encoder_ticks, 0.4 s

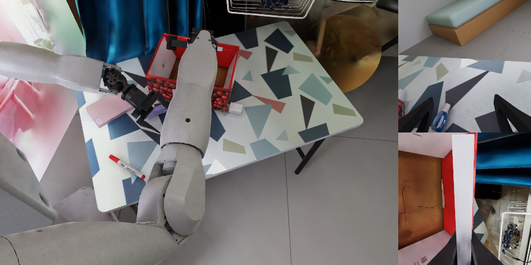R joints -46 -5 55 63 44 4 43, 724 216 184, 43 61 -67, 51 45 74, 12. L joints 15 50 -50 -93 20 -20 32, 487 88 97, 26 -93 -26, -93 -17 -31, 72. Camera 261 -376 869, 32 41 -86, 79 -61 0
1522,1996,2677,2765,2554,2096,2540,12,2218,2612,1480,987,2271,1823,2416,72

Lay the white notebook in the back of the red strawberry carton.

1521,1992,2676,2762,2556,2092,2544,0,2218,2612,1480,987,2271,1823,2416,73
